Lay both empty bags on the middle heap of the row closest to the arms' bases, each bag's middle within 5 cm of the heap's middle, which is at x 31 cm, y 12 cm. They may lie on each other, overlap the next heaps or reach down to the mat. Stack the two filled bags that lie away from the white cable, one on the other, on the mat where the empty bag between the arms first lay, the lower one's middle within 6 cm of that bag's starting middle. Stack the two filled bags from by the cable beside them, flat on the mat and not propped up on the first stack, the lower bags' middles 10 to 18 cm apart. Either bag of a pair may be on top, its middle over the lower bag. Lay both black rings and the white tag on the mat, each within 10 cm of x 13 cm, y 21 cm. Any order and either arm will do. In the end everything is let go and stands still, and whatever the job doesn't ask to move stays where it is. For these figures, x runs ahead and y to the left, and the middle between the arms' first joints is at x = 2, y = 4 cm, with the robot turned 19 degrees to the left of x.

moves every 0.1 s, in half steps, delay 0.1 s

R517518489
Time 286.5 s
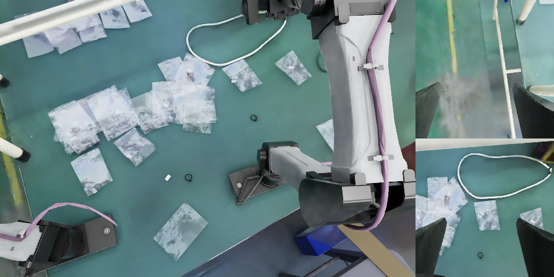C568 R531597366467552579592500539087 L337597294469553579594504535087

R535536479496500499500
R546550469493498496500
R543550464491492494500
R541552464489488494500
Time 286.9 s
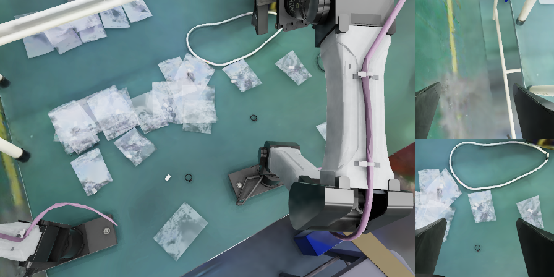C568 R538604363471556578594502534087 L337597294469553579594504535087

R541552464490486492500
R538550465490484492500
R538550465492482490500
R540550468492482490500
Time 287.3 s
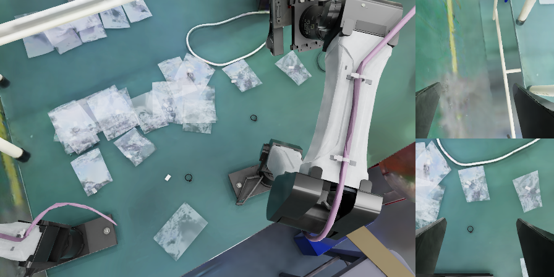C568 R548613356473565571594503533087 L337597294469553579594504535087

R541552470490482490500
R543550472490482490500
R545550473492482490500
R547554471490484492500
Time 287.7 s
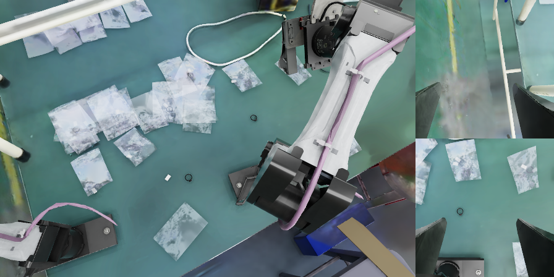C568 R556622350475572565594502534087 L337597294469553579594504535087

R547554471490484492500
R549552472490484490500
R550550470490484490500
R552550468490484490500
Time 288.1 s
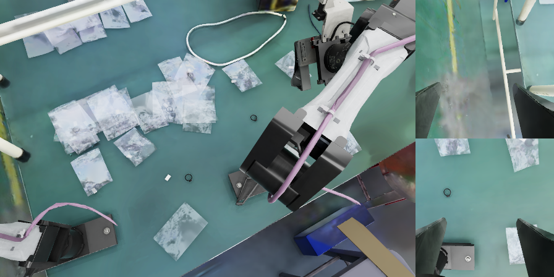C568 R565631344476579556594504535087 L337597294469553579594504535087

R554552467488484489500
R557552465486486489500
R559552464486486489500
R559552462484488488500
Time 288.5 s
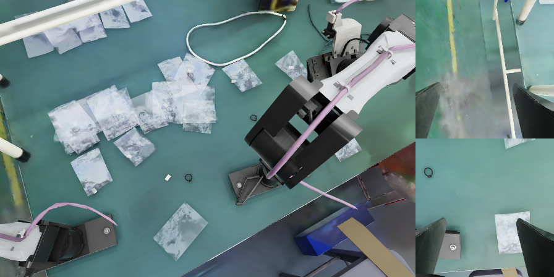C568 R575639339477584549593503537087 L337597294469553579594504535087

R558554459484488488500
R558554459484488488500
R561554462484488488500
R559556462482490488500
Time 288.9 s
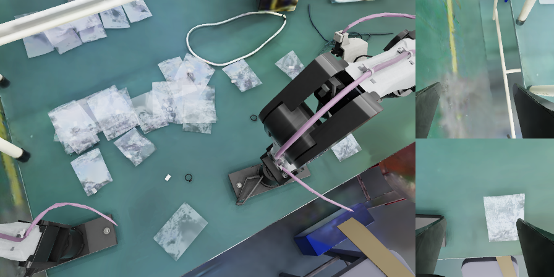C568 R585647332480589541592503538087 L337597294469553579594504535087

R557558463482490490500
R537542471487492493500
R528542475491492496500
R525540481495492495500
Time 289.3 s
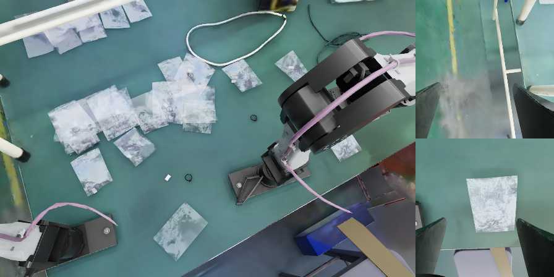C568 R593655328483593533592503540087 L337597294469553579594504535087

R523544480495494497500
R514534485494494499500
R506530489
R503530495
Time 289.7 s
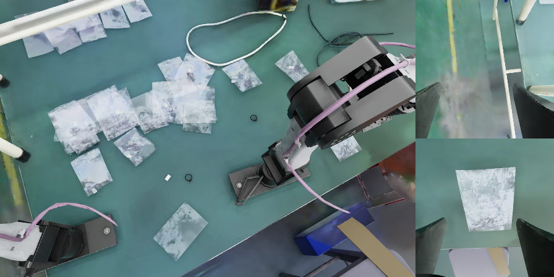C568 R597660325484594530591502541087 L337597294469553579594504535087

R501530494
R499526496
R499524496
R499524496
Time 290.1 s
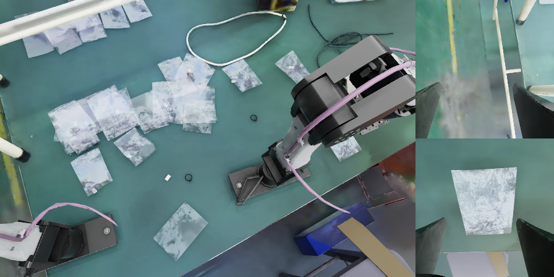C568 R597664325485594530591502542087 L337597294469553579594504535087

R499526496
R498520498
R498514498
R498508498
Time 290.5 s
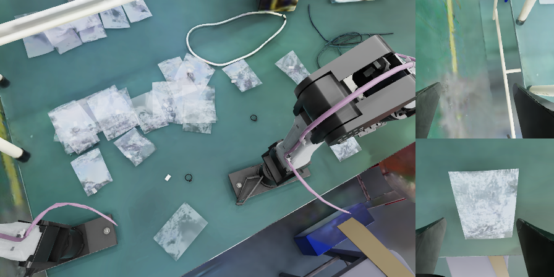C568 R597666325485594529591502542087 L337597294469553579594504535087

R498508498
R498508498
R498508498
R498506500
hold
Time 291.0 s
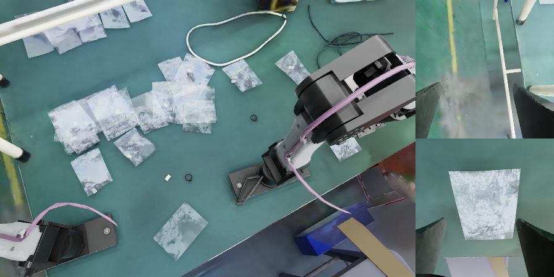C568 R597667324484594529591502542087 L337597294469553579594504535087

hold
hold
hold
R503506497502496498500
R508510491503490497500
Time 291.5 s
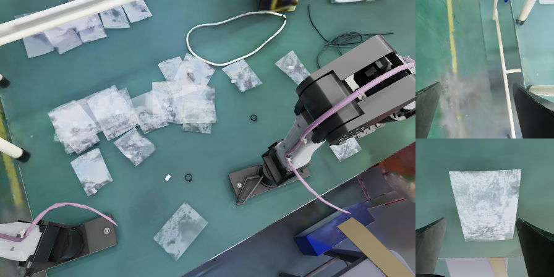C568 R597668324484594529590502543087 L337597294469553579594504535087

R510512494503490497500
R508512502502492498500
R505510505
R503510505
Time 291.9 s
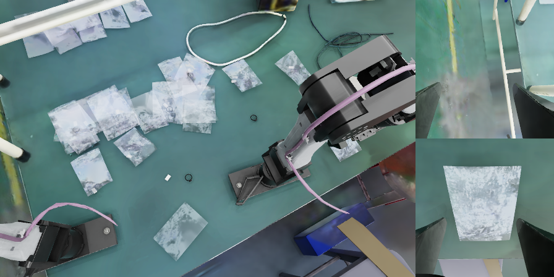C568 R599670323485594529589500546087 L337597294469553579594504535087

R501510504
R499510504
R497512503
R495514503
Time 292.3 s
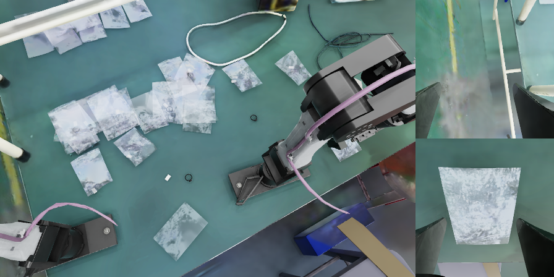C568 R600672324485594529588500547087 L337597294469553579594504535087

R495512503
R495512503
R497512503
R497510503
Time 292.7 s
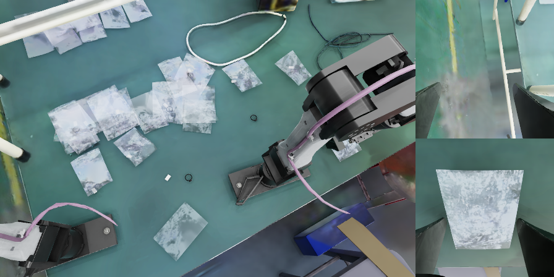C568 R599674324485594529588500547087 L337597294469553579594504535087

R497506503
R501502506
R499500506
R501500504
R501500504502498500494
R501500506502498500494
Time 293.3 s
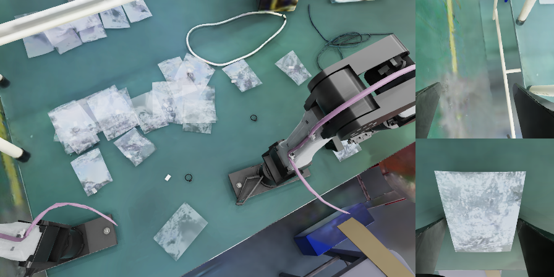C568 R599675324484594529588500547086 L337597294469553579594504535087

R501500506502498500488
R501500504502500500488
R501500504502500500488
R501500504502500500494
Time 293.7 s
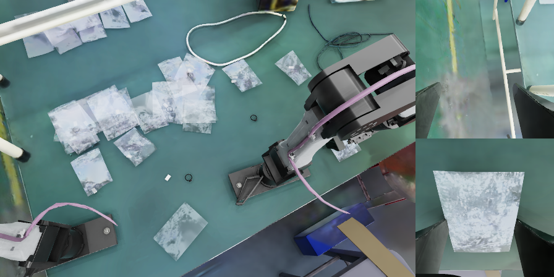C568 R599675324484594529588500547078 L337597294469553579594504535087

R501500504502500500494
R501500504502500500494
R501500504502500500504
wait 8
R514478509504500493500
R528456514507500487500
R524428522507498485500
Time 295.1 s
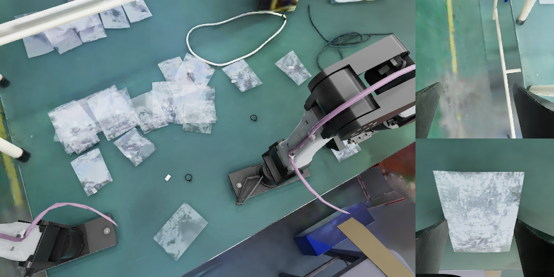C568 R600675324484594530588500547078 L337597294469553579594504535087

R519406527509498486500
R485410532506496491500
R460426534505496497500
R439448538502498502500
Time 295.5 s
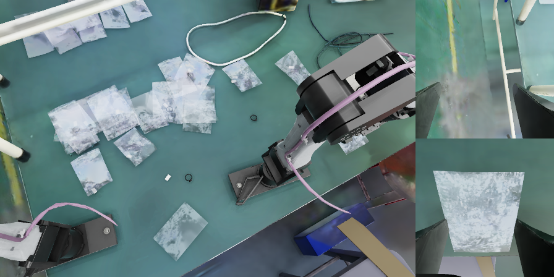C568 R599665327485594531587498550078 L337597294469553579594504535087

R436460541502502502500
R431470544
R424478541502506502500
R418488540501506504500
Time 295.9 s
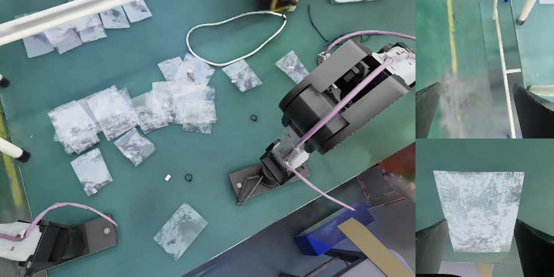C568 R588661335482594530584498554078 L337597294469553579594504535087

R422490540501508504500
R423490543501508504500
R424490541502508502500
R422492538502510502500
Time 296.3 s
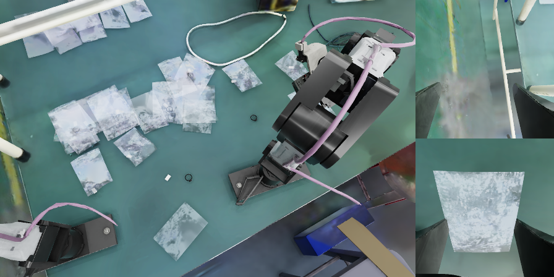C568 R575660343479593530582500558078 L337597294469553579594504535087

R423492534502510502500
R424492529500510502500
R424492522498510500500
R423492514498512500500
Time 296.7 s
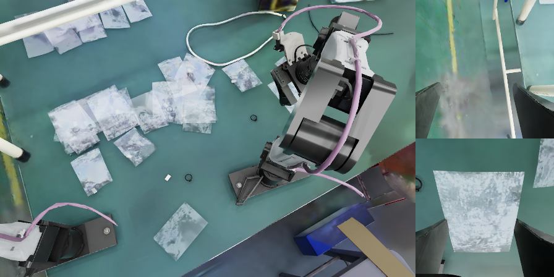C568 R562660351476592531580501560078 L337597294469553579594504535087

R423490508500512498500
R422490500500512498500
R421490495502512498500
R424492492502512498500
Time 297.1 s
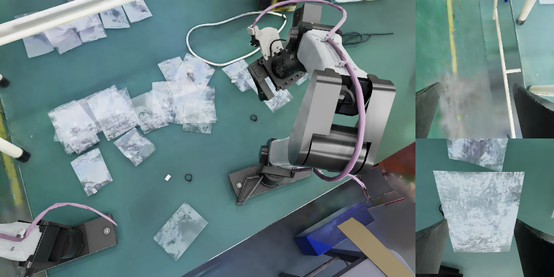C568 R547660354474592530578502563078 L337597294469553579594504535087

R424492490502512498500
R425492488502512498500
R427492488502512498500
R427490488504512499500
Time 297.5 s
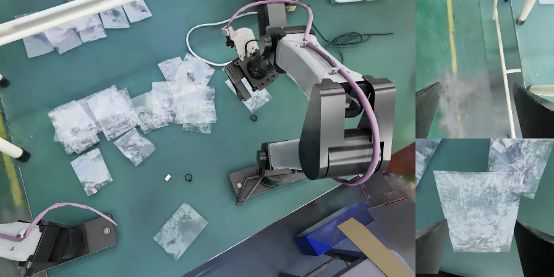C568 R532660353473592529576502565078 L337597294469553579594504535087

R428490491504512499500
R428492493504512499500
R427494496504512499500
R424492500504512499500
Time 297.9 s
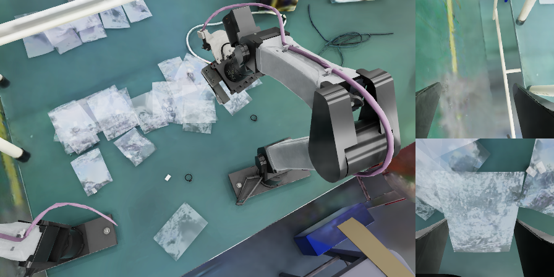C568 R518661351471591529574502567078 L337597294469553579594504535087

R421484505508512500500
R417476513510512502500
R417474517512512503500
R417474517512512503500
